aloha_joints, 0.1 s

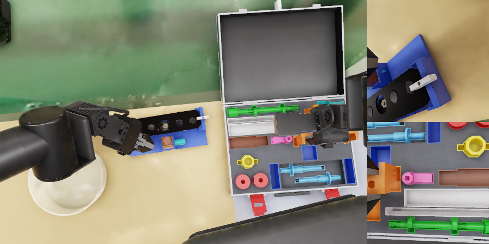R joints -63 -69 103 -139 -38 72 14, 225 -268 108, 0 0 -100, 99 -15 0, 24. L joints -71 49 -118 -104 -164 -6 42, 281 122 70, -27 -42 -87, 84 -54 0, 0. Camera 190 50 904, 15 -3 -99, -22 -98 0
[-1.240, 0.851, -2.060, -1.812, -2.868, -0.103, 0.726, 0.00, -1.094, -1.204, 1.798, -2.426, -0.656, 1.264, 0.240, 0.23]

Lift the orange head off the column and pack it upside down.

[-1.240, 0.851, -2.060, -1.812, -2.868, -0.103, 0.726, 0.00, -1.080, -1.202, 1.806, -2.408, -0.644, 1.237, 0.231, 0.00]
